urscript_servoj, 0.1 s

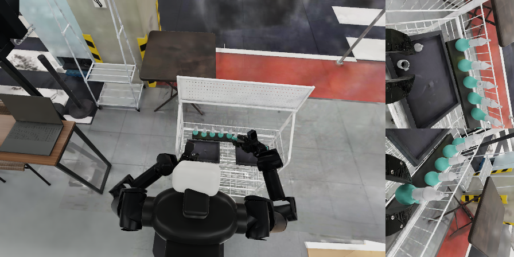R joints -10 -38 9 -99 -18 40 35, 553 -251 103, 63 51 -59, 63 -78 0, 37. L joints -17 30 -43 -121 73 51 58, 431 20 96, 65 -23 -73, -33 -94 0, 34. Camera -101 12 1335, 50 2 -87, 7 -100 2
servoj([-0.1784, -0.6617, 0.1491, -1.7199, -0.3211, 0.6910, 0.6161]) # right
rq_move(152) # right
servoj([-0.3052, 0.5160, -0.7483, -2.1106, 1.2757, 0.8827, 1.0145]) # left
rq_move(161) # left

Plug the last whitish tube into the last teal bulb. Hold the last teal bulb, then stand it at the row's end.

servoj([-0.2286, -0.6434, 0.1426, -1.6365, -0.3143, 0.6849, 0.6036]) # right
rq_move(255) # right
servoj([-0.2966, 0.5180, -0.7457, -2.1128, 1.2717, 0.8753, 1.0133]) # left
rq_move(159) # left
